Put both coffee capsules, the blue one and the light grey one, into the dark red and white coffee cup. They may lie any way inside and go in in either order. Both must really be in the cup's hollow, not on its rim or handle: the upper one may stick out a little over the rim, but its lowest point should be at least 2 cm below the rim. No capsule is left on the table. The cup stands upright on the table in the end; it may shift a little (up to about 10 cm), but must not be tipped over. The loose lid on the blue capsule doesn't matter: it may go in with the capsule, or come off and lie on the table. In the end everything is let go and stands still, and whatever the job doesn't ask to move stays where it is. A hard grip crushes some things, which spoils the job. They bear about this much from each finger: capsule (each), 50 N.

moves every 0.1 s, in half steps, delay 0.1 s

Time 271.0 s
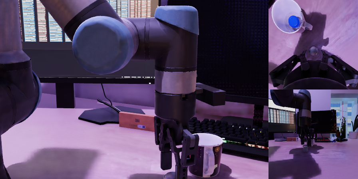C512 R520571395500600500535500406054

R500506500
hold
hold
hold
R500500500500500500460
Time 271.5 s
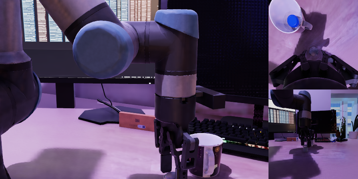C512 R520572395500600500535500406054

R500498500500500500460
R500496500500500500460
R500496500
R500494500500500500460
R500494500500500500465
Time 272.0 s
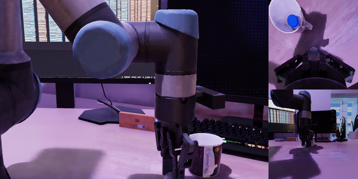C512 R520572395500600500535500406035

R503480501500500500465
R505468504500500500465
R519422519
R531380534
R551358559
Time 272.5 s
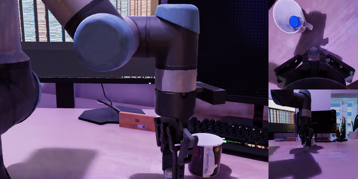C512 R521567396499600500535500406035

R565350579
R576380596
R582412606
R583446608
R582470606
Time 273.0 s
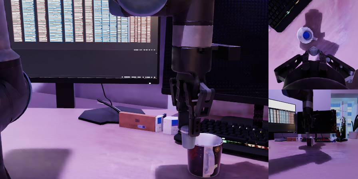C512 R531550408499600500535500406035

R568496589
R555514571
R536516549
R523514531
R514506518
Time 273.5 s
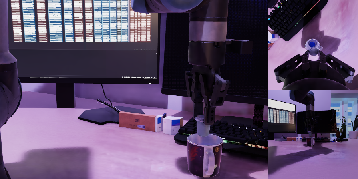C512 R540550419499600500535500406035

R507502510
R505498506
R505498504
R505496504
R504498503
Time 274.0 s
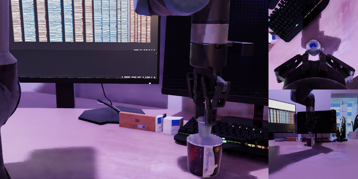C512 R540551420499600500535500406035

hold
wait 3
R499518503
R500536504
R498548505
R497556504
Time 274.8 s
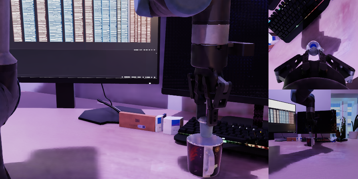C512 R541553421500600500535500406035

R495550503
R494542501
R494528501
R493520499
R495512498
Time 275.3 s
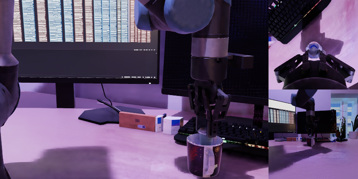C512 R541558421500600500535500406035

R495508498
R495506498
R495506498
R495504498
R496504500
hold
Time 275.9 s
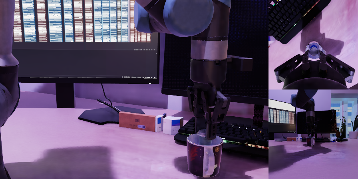C512 R541559421500600500535500406035

hold
hold
R500498500499500498519
R502498499499500498519
R502482499499500498519
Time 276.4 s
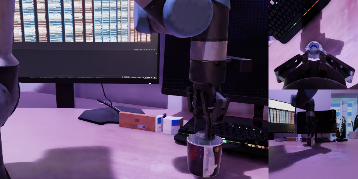C512 R541560421499600500535500406035

R502466499500500500519
R500428500500500500519
R503396501500500500505
R503390501
R503394501
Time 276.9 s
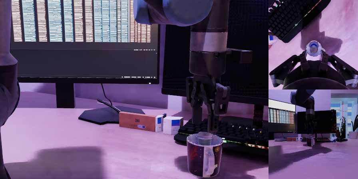C512 R540552421499600499535500406054

R503422501
R503448501
R503468501
R503480501
R503488501
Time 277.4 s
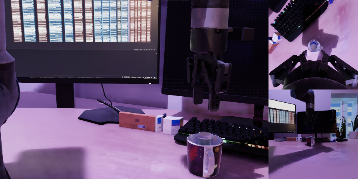C512 R541543421499600499535500406054

R502494499
hold
hold
R500506500
R500506500
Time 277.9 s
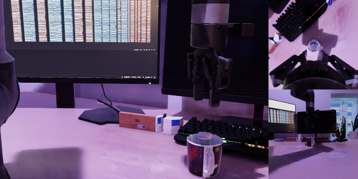C512 R541541421500600500535500406054

R500506500
R499506498
R497506499
R497504499
R497504499
hold
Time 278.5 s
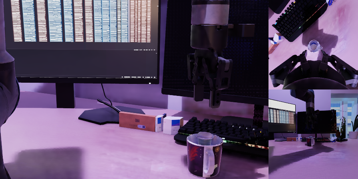C512 R541542421500600500535500406054

hold
hold
hold
hold
hold
